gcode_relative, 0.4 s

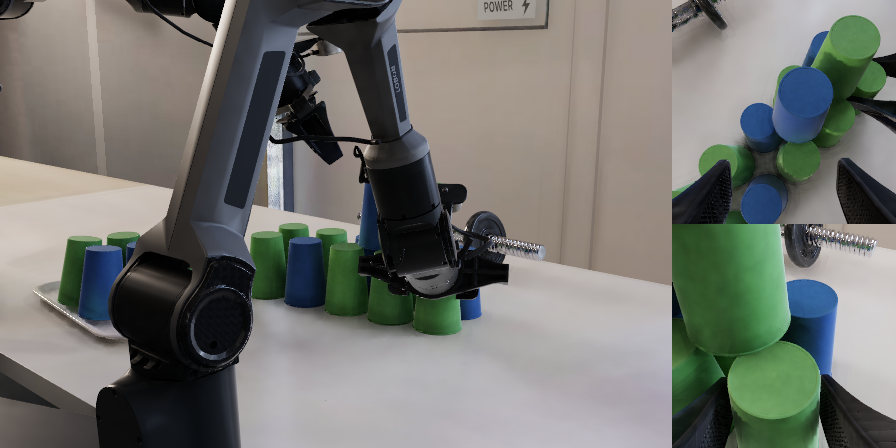R 429 -214 60, 78 45 -44, 50 -87 0, 49. L 401 -58 208, 46 -34 -82, -61 -79 -1, 59. Camera -298 -728 321, 71 67 -21, 68 -73 0

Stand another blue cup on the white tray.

T1 G91 G1 X0.0 Y0.0 Z0.0 A0.0 B0.0 C0.0 S44.7
T2 G91 G1 X17.5 Y-23.5 Z-12.1 A0.1 B-0.3 C-0.3 S60.2
